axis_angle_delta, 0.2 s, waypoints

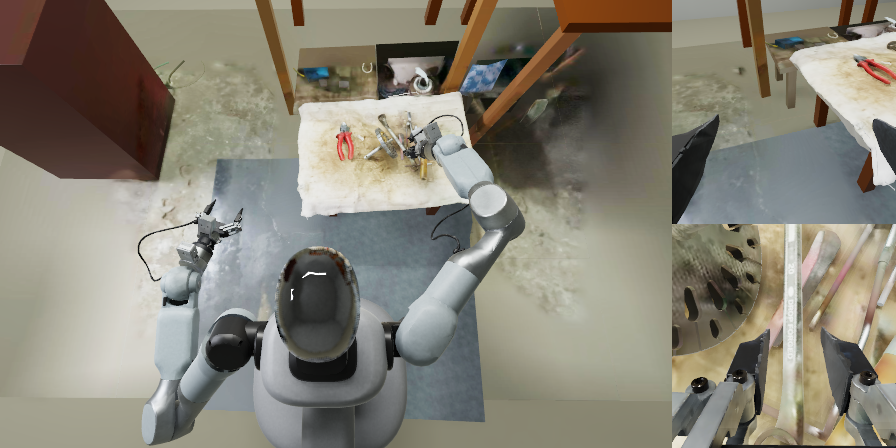R 725 -304 39, 49 27 -83, 49 -87 1, 33. L 418 327 216, 92 -27 -28, -28 -96 -2, 92. Camera -17 -34 1269, 33 1 -94, 1 -100 -1

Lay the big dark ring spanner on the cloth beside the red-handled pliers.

right position: 0.1 0.2 -0.7; rotation: 0.74 -0.62 -0.27 0.3; gripper: 3.1
